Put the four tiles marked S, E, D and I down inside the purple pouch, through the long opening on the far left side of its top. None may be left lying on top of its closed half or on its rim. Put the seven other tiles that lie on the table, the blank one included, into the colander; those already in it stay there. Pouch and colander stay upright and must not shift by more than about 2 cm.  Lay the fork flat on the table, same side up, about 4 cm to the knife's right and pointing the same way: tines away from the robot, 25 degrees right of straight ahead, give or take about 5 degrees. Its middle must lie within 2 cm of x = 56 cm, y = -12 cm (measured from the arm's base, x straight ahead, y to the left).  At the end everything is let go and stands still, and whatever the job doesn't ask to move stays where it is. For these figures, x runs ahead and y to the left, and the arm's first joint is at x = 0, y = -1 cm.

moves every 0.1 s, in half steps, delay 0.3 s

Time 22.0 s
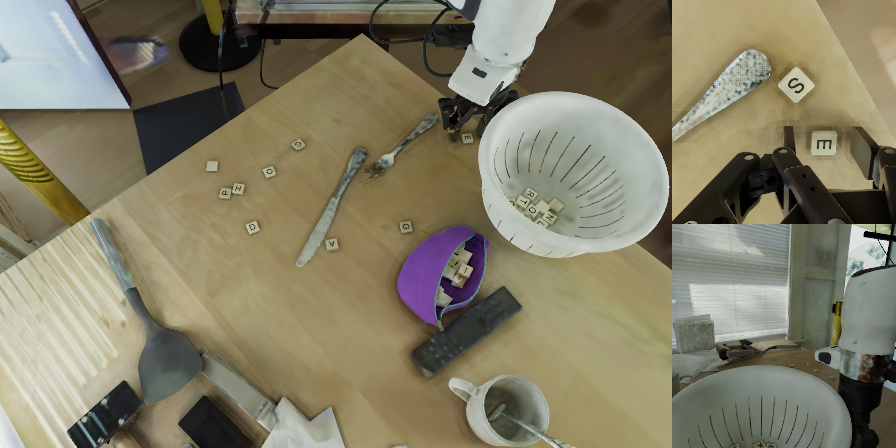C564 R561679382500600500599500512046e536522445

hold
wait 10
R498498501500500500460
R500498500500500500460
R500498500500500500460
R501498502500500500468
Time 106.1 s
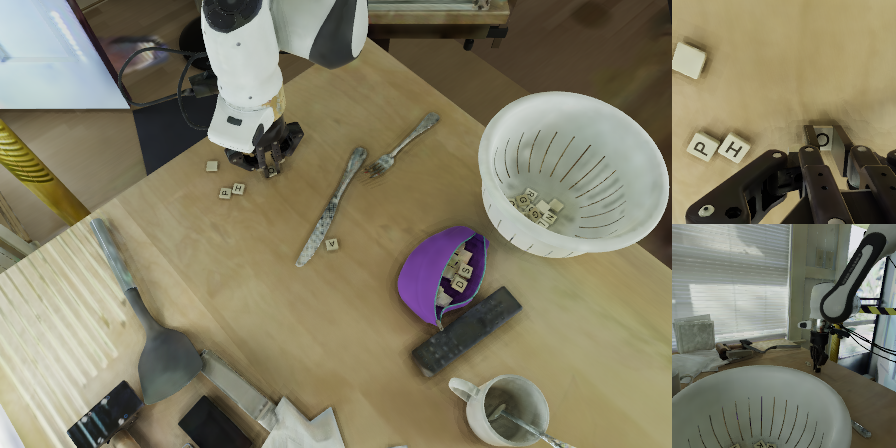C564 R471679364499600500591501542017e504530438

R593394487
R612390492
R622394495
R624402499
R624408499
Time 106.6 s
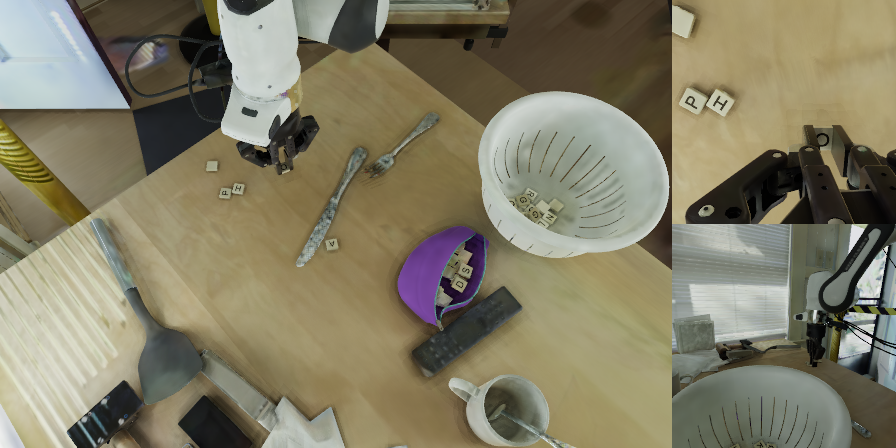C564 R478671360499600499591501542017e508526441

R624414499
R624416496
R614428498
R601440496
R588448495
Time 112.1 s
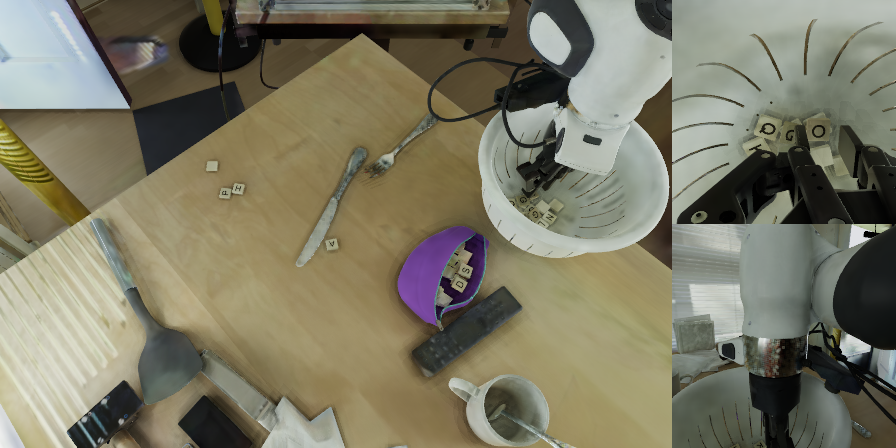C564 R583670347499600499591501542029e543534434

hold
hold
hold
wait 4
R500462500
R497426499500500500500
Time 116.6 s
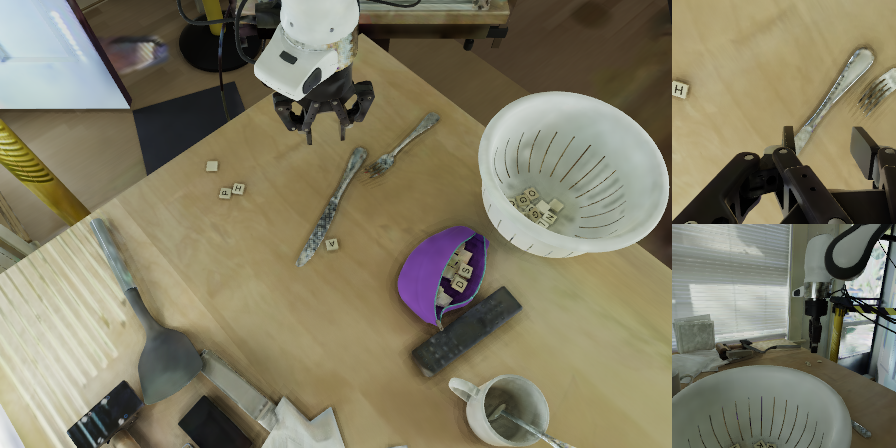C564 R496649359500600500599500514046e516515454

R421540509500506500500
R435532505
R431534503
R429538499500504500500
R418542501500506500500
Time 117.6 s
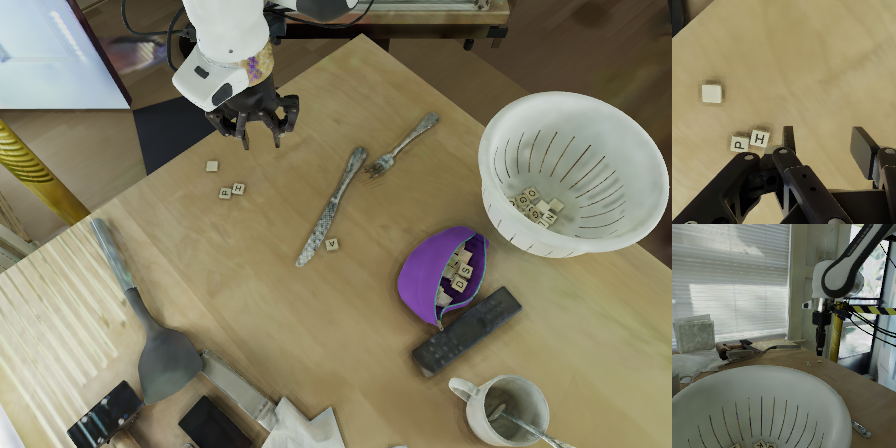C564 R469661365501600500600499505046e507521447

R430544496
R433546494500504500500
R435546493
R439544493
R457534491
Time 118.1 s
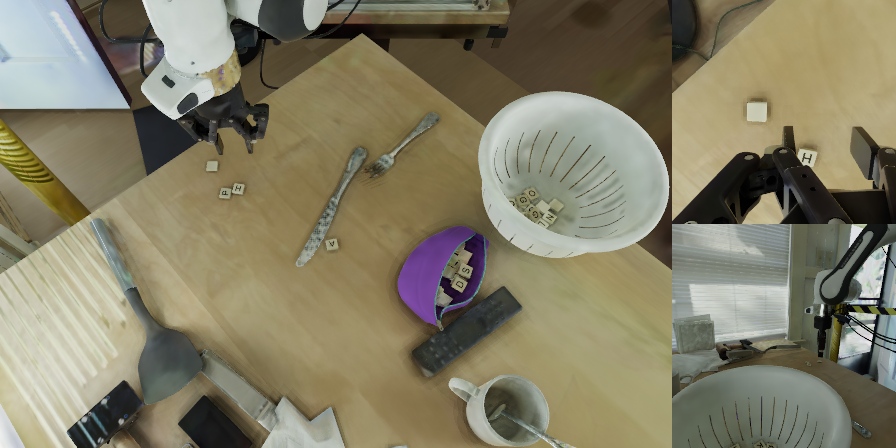C564 R458667367500600500600500503046e503525444

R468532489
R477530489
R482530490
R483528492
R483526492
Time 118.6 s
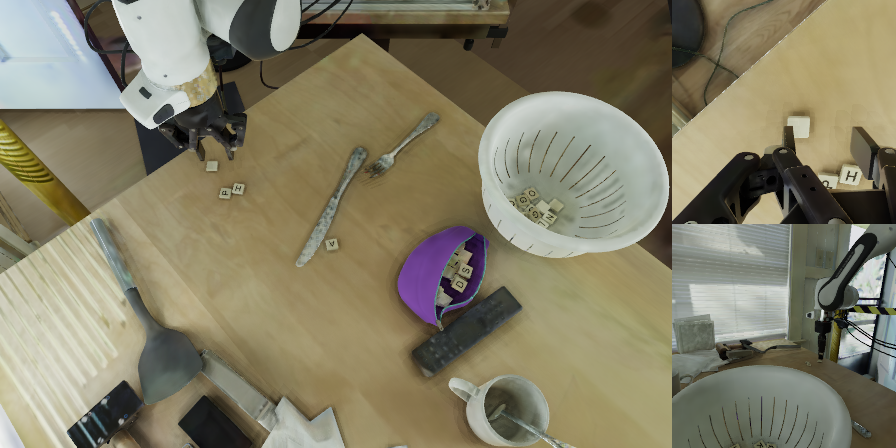C564 R448673368500600500600500501046e498530440

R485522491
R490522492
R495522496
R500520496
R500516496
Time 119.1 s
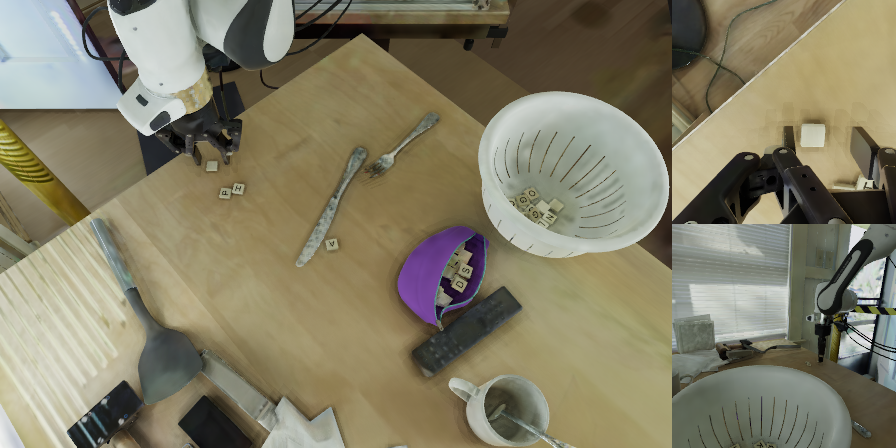C564 R446677368500600501600500501046e496533438

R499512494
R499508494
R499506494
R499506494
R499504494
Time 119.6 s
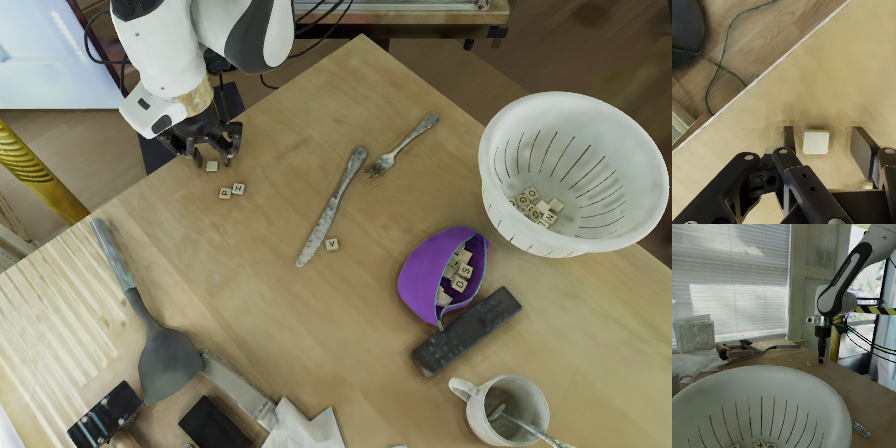C564 R445679368500600501600500501046e495534437

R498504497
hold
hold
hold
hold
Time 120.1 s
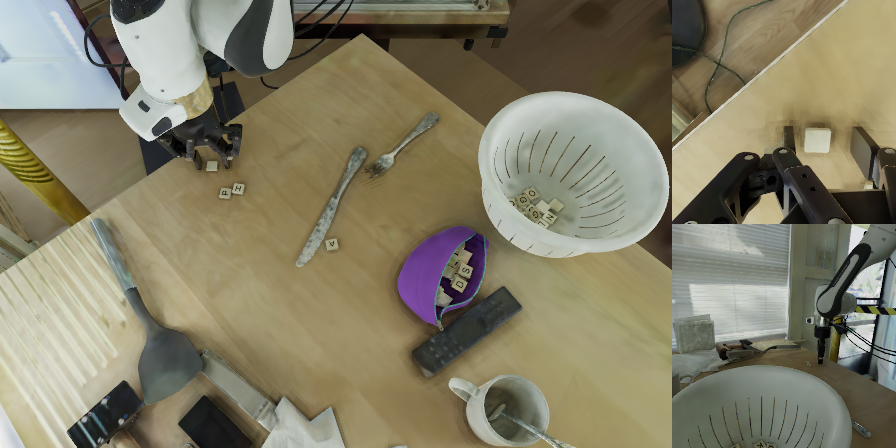C564 R445680368500600500600500501046e495535437

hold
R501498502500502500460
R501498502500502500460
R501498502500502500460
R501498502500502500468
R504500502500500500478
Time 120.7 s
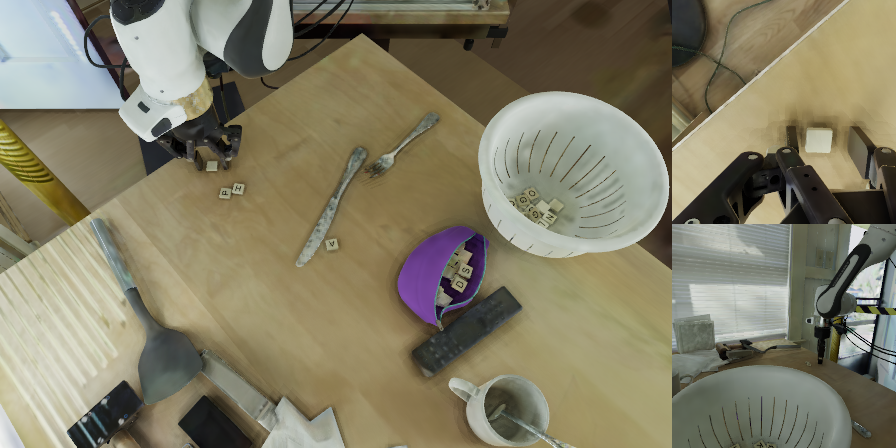C564 R445680367500600500600500501038e495535437

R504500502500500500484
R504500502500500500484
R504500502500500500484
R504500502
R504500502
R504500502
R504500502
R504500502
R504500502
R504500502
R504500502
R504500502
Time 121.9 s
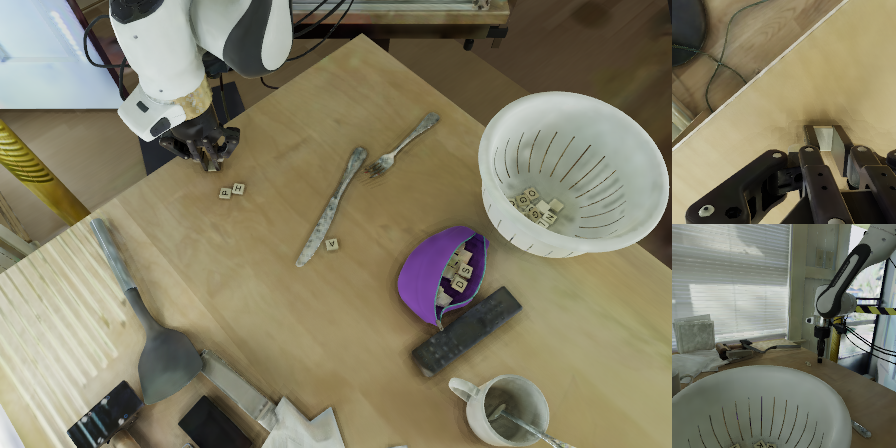C564 R445680367500600499600500501017e495535437

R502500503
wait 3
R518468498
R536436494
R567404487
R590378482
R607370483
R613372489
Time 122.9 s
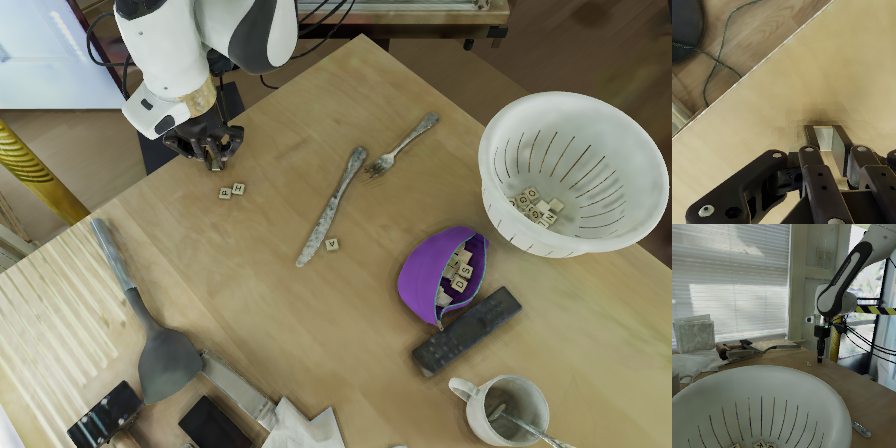C564 R448677366500600499600500502017e497533438

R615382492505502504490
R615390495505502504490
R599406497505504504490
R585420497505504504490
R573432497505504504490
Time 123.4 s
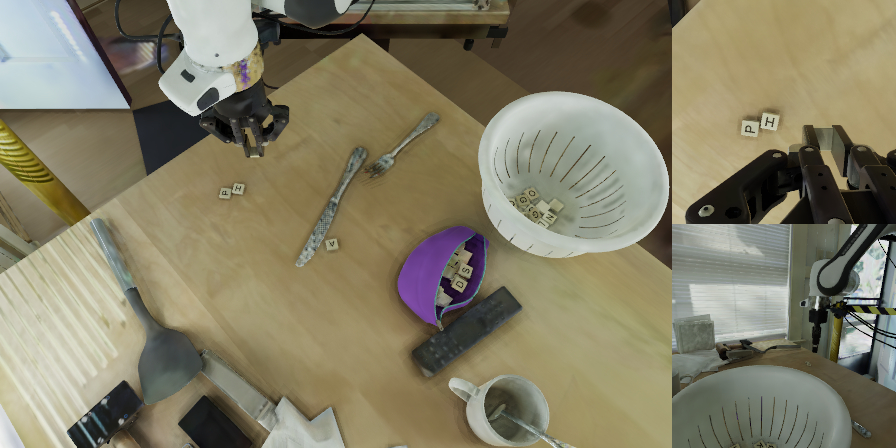C564 R470657360502600498600498502017e507521447

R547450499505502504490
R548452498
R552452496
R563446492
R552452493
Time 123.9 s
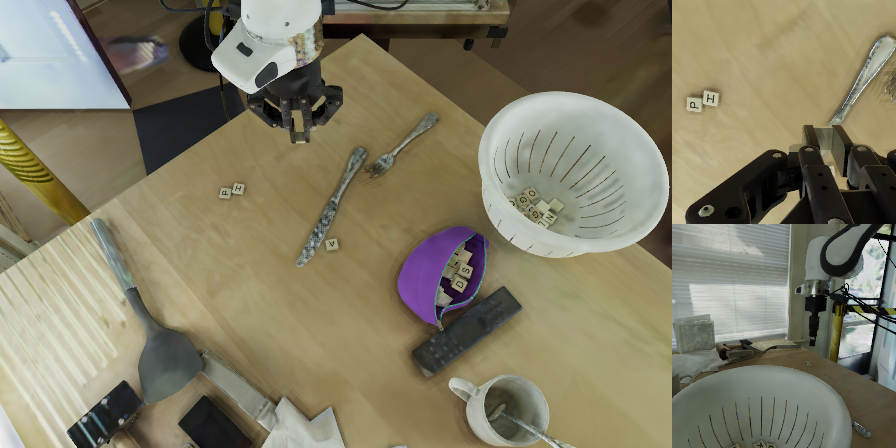C564 R488646358502600499600498502017e514516454

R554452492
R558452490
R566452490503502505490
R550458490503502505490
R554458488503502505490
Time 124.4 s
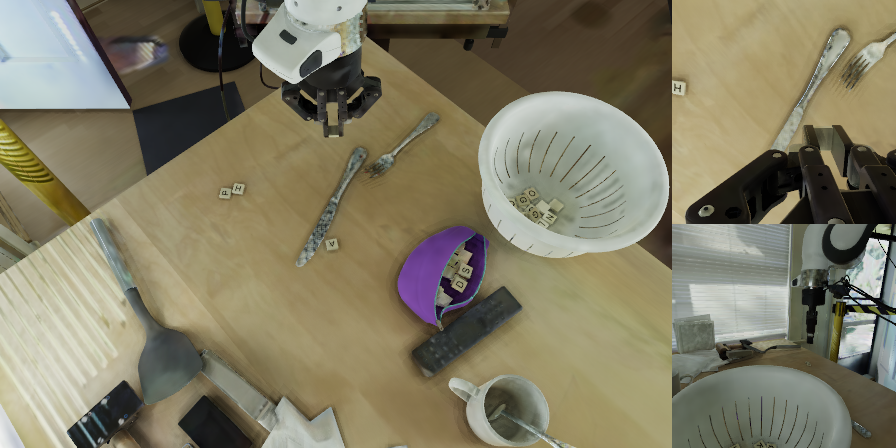C564 R499640356502600499600498502017e517514457

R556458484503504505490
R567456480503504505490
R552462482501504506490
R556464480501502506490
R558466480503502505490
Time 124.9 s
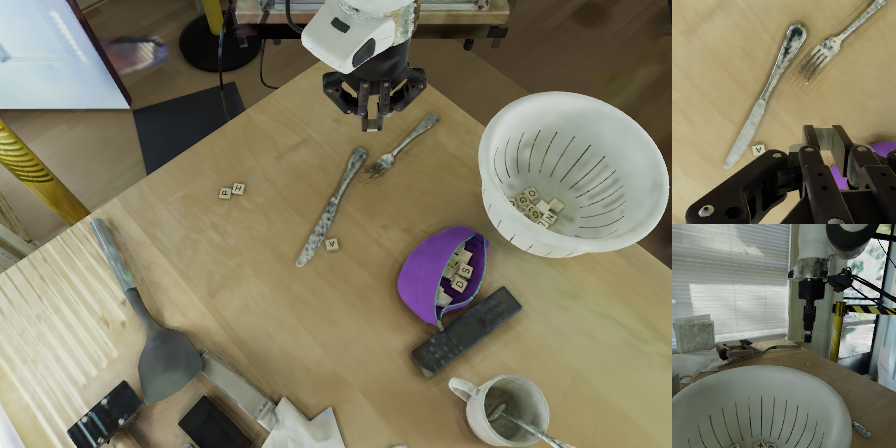C564 R513635355502600499600498502017e520512460

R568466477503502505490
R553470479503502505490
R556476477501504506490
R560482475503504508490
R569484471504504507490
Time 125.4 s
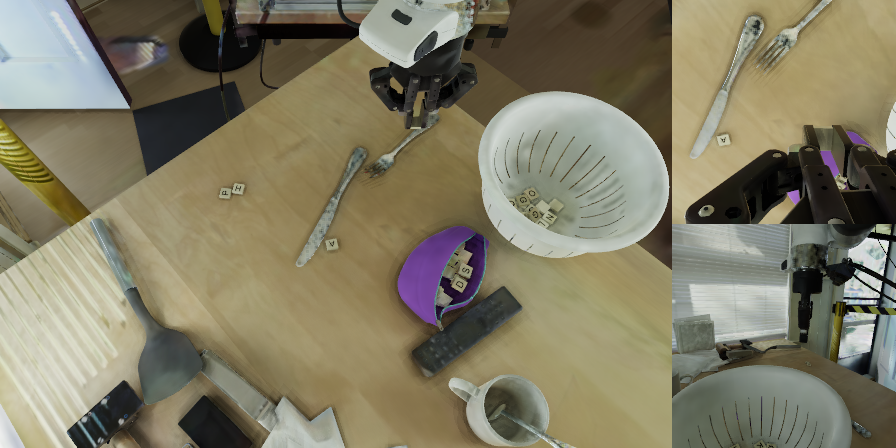C564 R528631353503600499600497502017e523512460

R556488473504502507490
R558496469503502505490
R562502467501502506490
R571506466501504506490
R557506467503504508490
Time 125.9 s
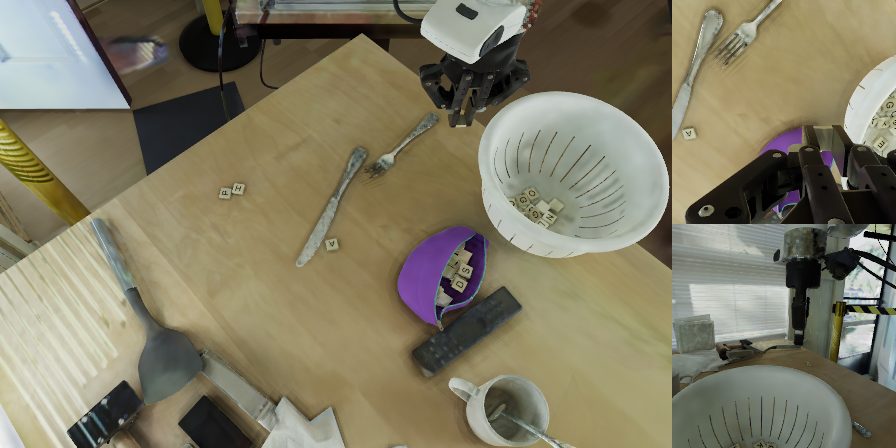C564 R543629351503600499600497502017e526513460

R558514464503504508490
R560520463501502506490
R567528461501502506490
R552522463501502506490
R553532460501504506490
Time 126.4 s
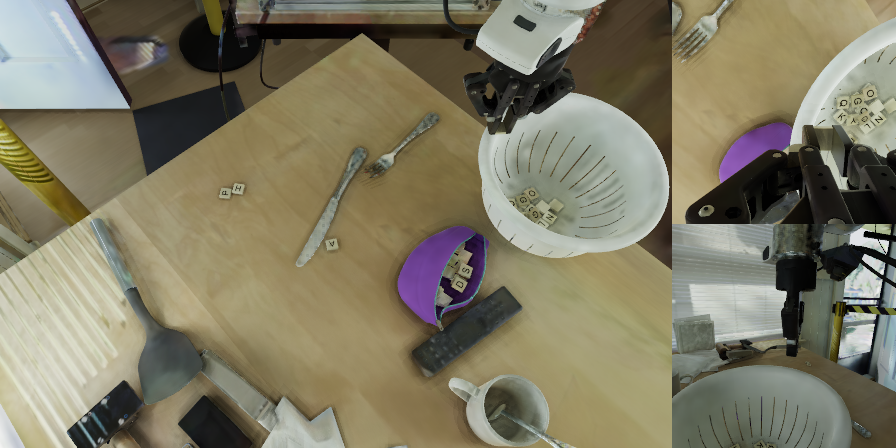C564 R557631349502600499600498502017e530515455

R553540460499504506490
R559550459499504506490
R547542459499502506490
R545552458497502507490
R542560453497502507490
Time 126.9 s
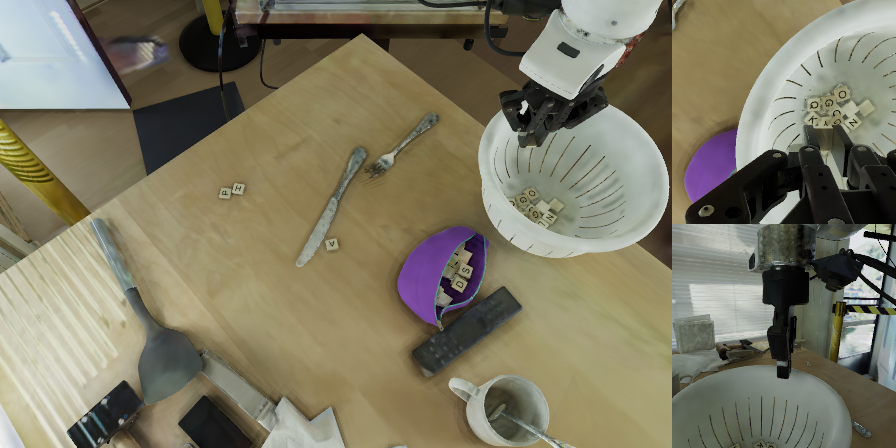C564 R570637348502600501600498502017e534519449

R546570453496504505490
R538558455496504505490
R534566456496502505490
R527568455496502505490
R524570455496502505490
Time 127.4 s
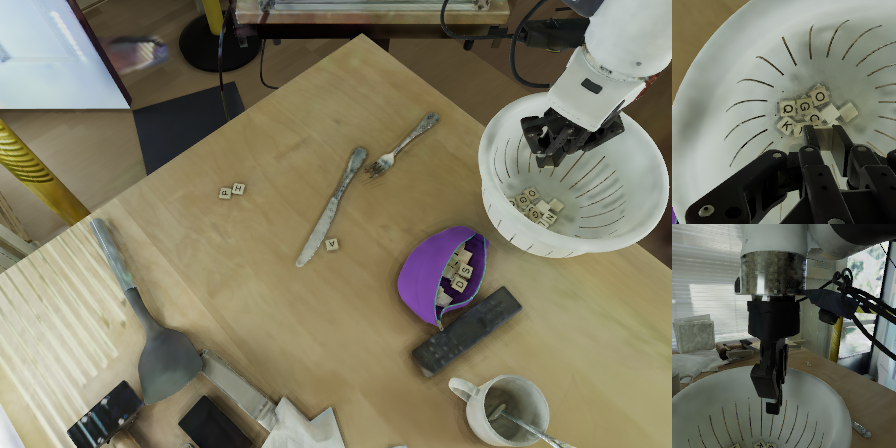C564 R579648346502600501600498502017e539525442

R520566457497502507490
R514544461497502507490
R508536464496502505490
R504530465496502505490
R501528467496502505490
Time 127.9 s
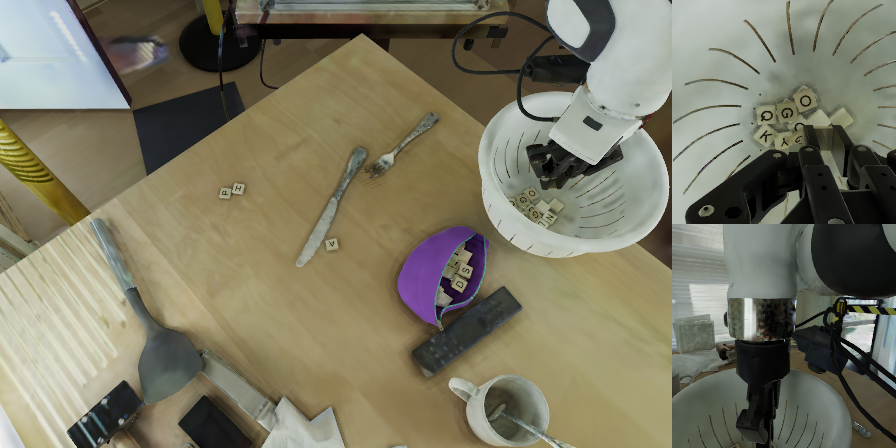C564 R585661344502600502600498502017e542532435

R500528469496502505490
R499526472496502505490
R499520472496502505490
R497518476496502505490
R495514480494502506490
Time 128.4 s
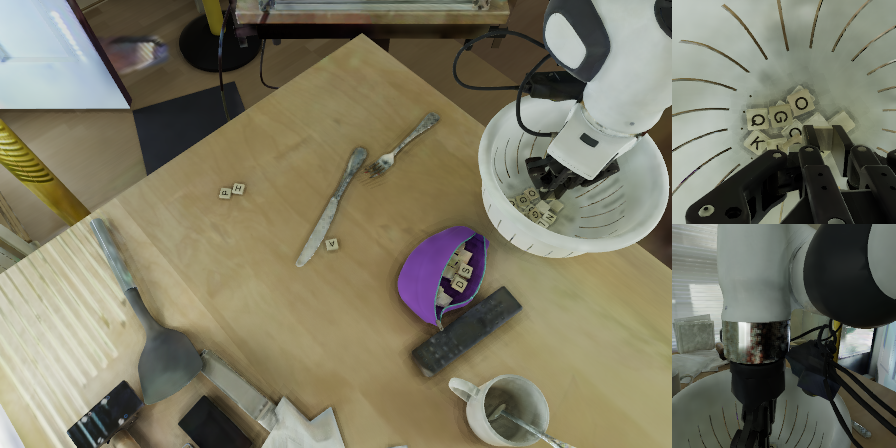C564 R586666343502600502600498502017e544536432

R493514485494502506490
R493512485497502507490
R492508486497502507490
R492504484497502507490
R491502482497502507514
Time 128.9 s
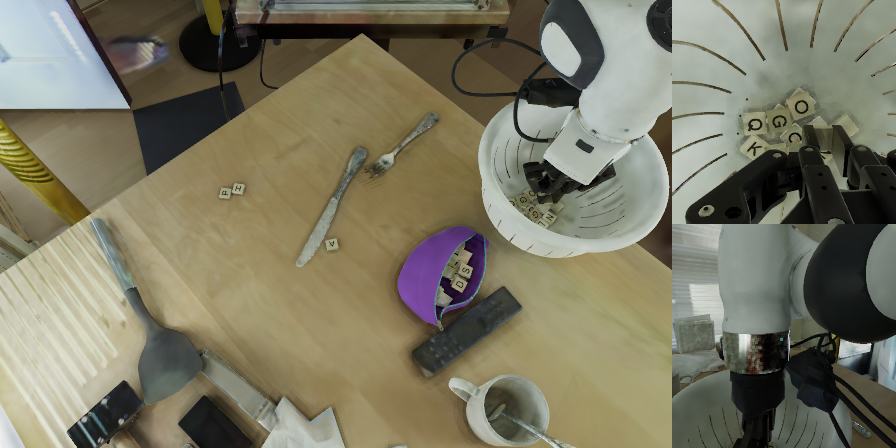C564 R587669343503600502600497502017e544537431

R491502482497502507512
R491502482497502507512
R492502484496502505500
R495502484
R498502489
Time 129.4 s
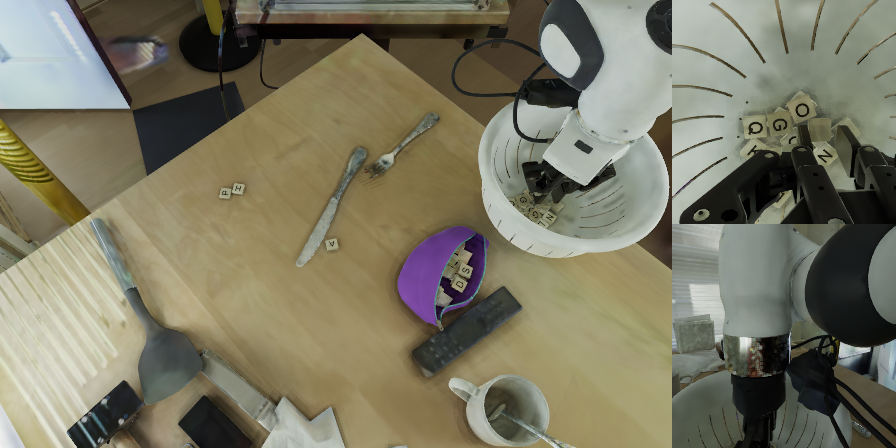C564 R586670343502600501600498501027e544538431

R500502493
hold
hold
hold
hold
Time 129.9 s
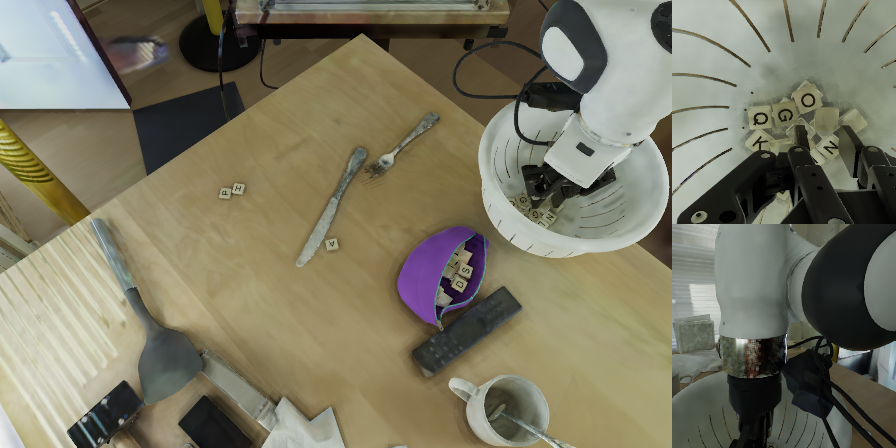C564 R586670341500600500600500500029e545538431

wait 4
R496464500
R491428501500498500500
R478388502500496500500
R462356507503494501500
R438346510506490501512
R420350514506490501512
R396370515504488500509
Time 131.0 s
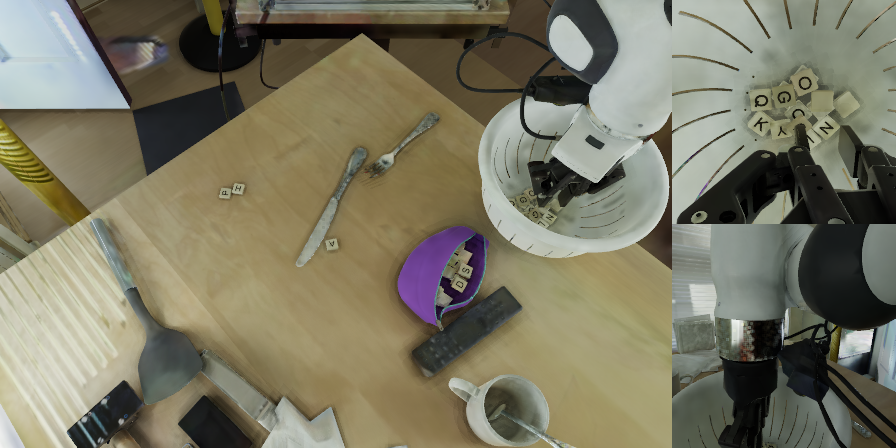C564 R585662338500600498600500500029e544535433

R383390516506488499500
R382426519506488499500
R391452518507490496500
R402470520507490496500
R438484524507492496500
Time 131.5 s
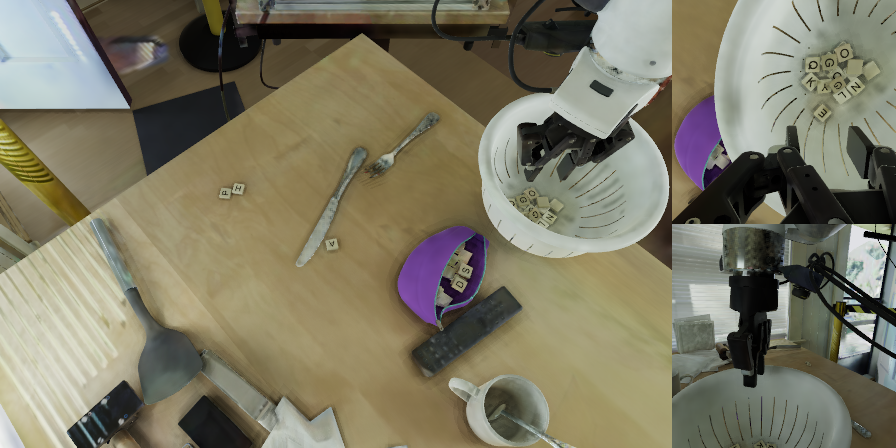C564 R569637335498600497600502504041e537525441

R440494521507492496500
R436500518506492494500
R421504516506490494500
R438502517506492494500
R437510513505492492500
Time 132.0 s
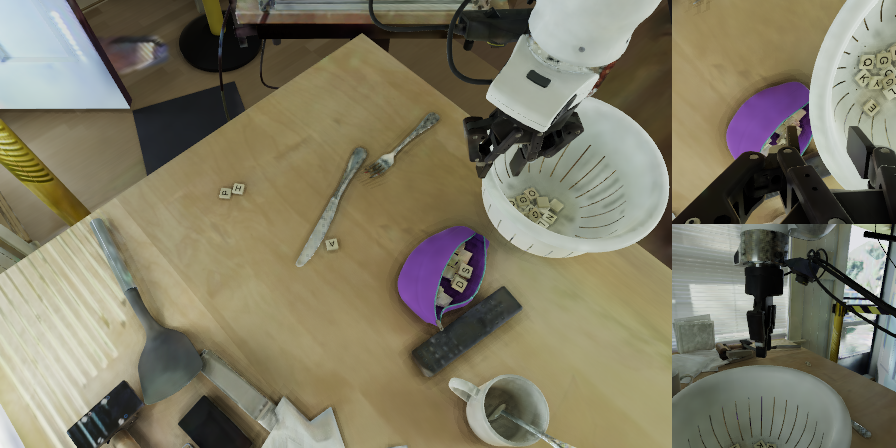C564 R552633333497600497600503507041e531522444

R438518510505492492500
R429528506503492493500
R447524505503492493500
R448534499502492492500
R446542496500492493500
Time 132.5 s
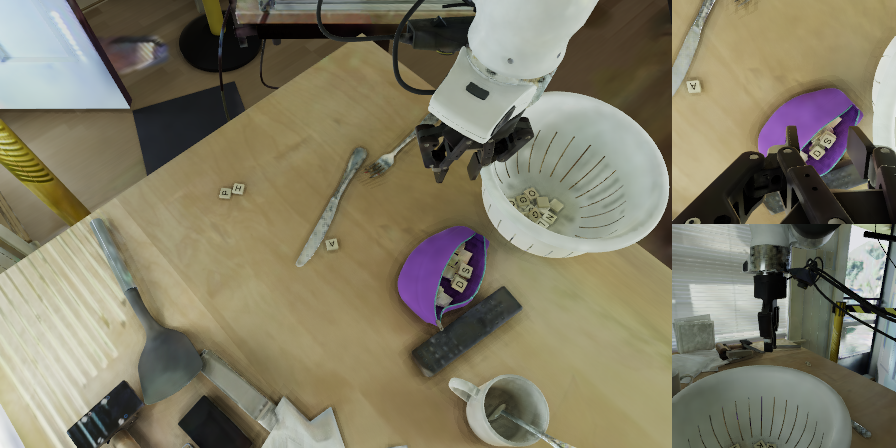C564 R538635333497600499599503510041e527523443

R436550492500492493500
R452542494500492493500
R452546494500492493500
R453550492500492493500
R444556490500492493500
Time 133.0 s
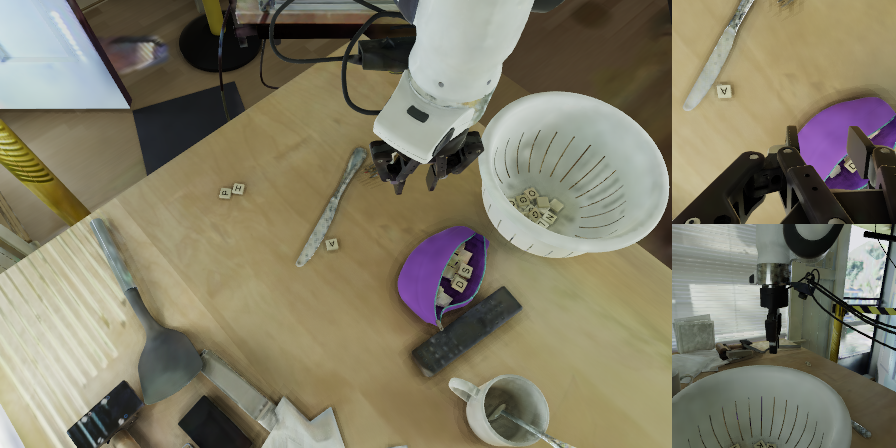C564 R525642332497600500599503512041e524525440

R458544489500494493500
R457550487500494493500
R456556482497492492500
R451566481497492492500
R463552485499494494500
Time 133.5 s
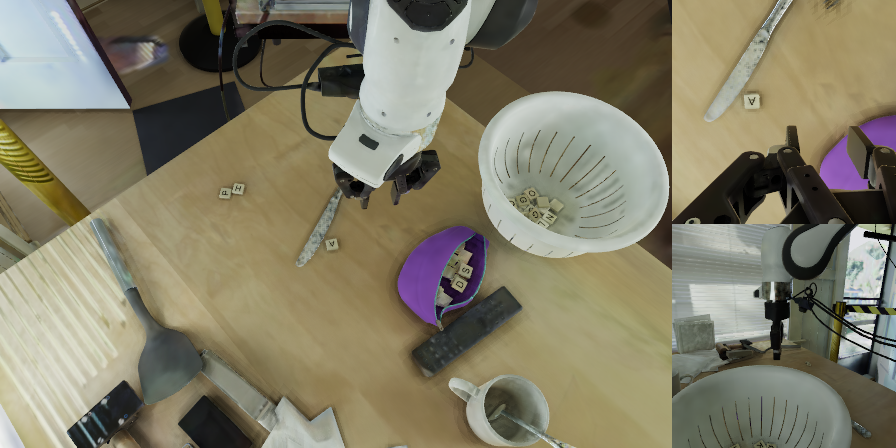C564 R515651332497600501599503515041e520528436

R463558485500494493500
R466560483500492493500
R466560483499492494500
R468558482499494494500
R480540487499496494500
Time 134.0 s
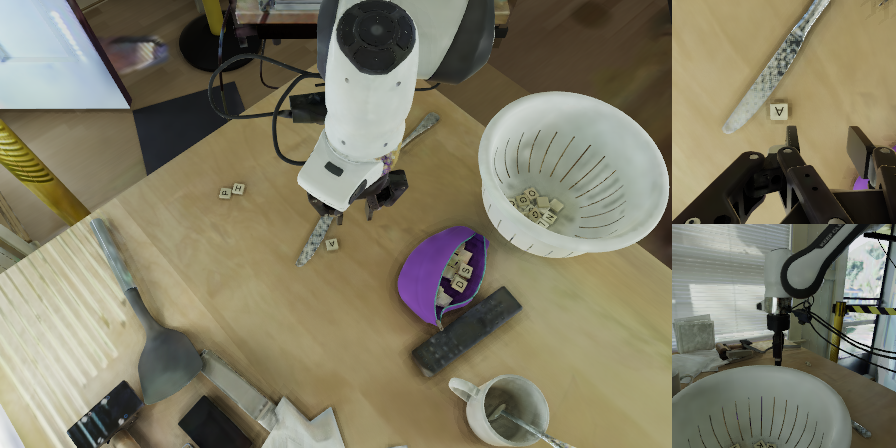C564 R506661330497600501599503517041e517534431

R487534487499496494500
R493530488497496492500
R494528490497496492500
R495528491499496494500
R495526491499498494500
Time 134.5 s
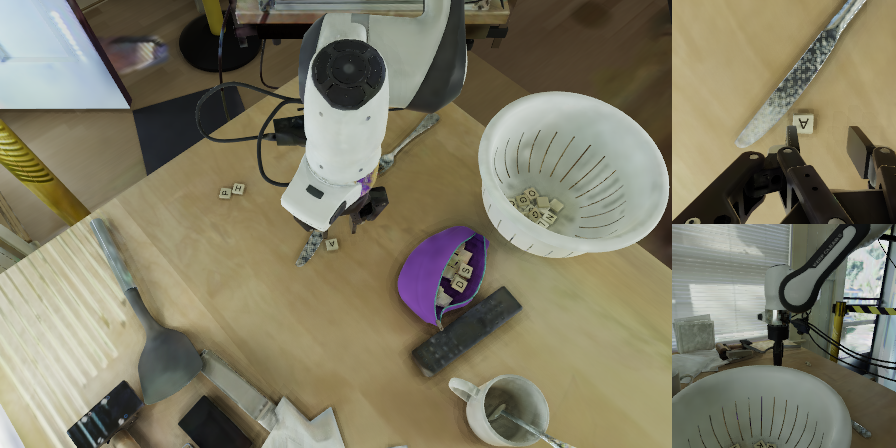C564 R501670329497600501598503519041e515539427

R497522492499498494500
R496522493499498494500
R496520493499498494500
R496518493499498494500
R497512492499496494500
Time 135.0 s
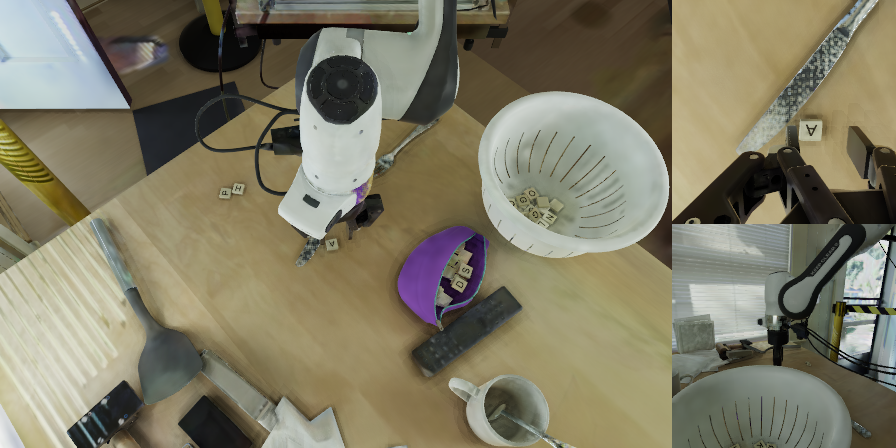C564 R499674329497600501598503519041e514542425

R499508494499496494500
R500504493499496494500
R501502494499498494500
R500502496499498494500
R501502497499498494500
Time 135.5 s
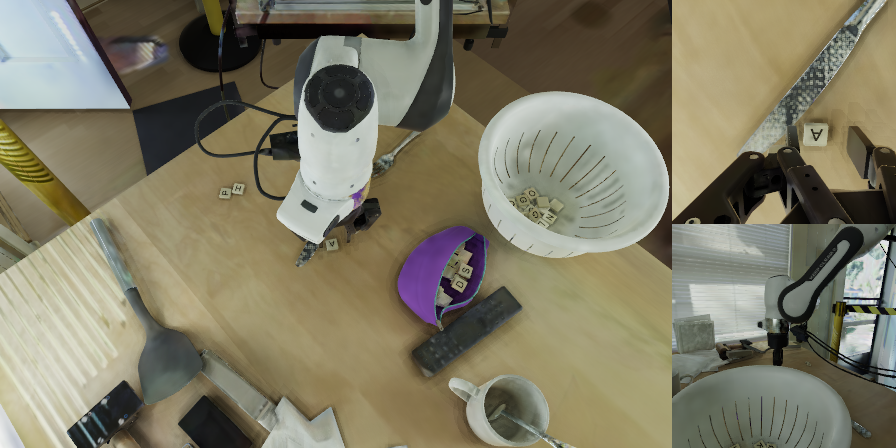C564 R499676328497600501598503519041e514544424

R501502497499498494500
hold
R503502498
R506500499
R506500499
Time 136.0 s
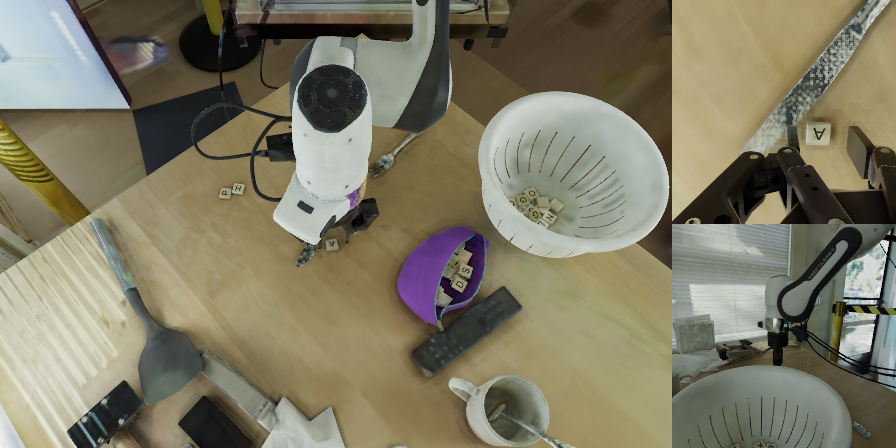C564 R498677328499600500598501520041e513544424

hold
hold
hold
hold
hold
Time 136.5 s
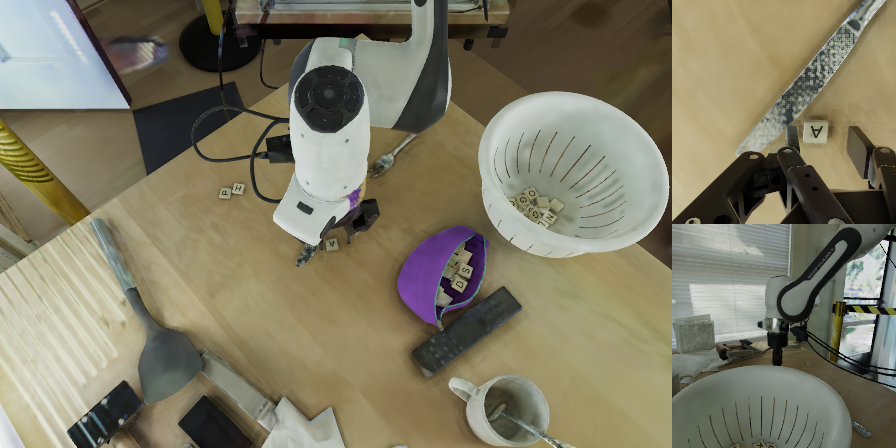C564 R499677328500600500598500520041e513544424

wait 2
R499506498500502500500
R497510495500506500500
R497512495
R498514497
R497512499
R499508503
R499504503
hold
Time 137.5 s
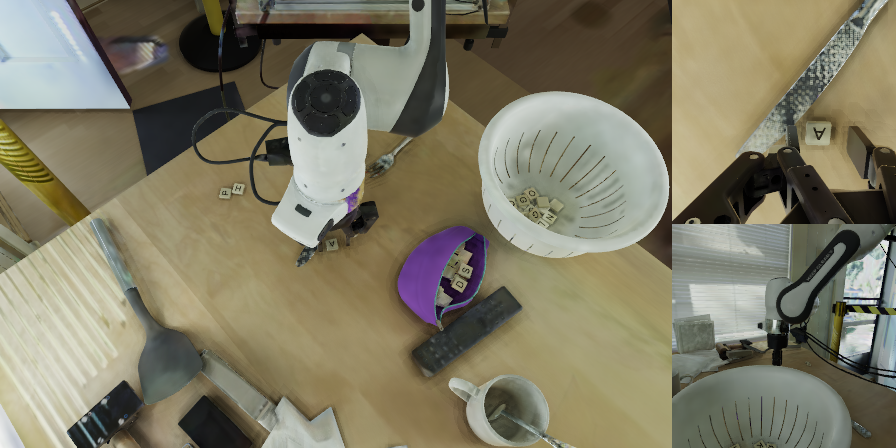C564 R499678327501600500598499519041e513545424

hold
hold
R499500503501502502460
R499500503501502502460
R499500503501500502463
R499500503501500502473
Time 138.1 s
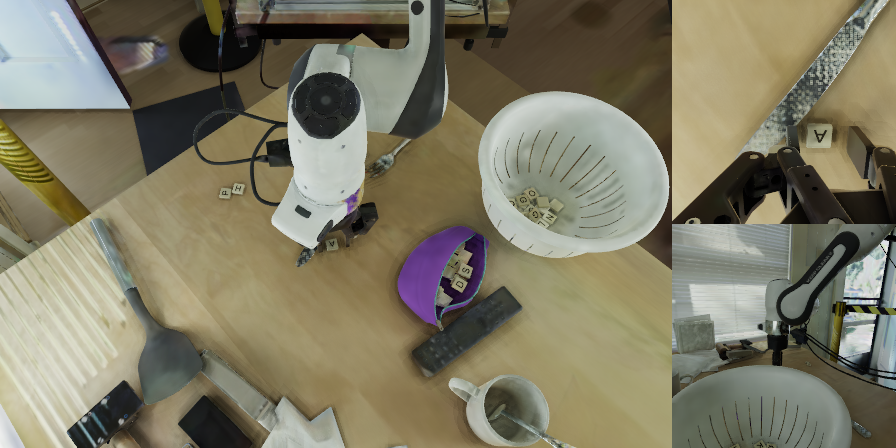C564 R499679328501600500598499519040e513546423

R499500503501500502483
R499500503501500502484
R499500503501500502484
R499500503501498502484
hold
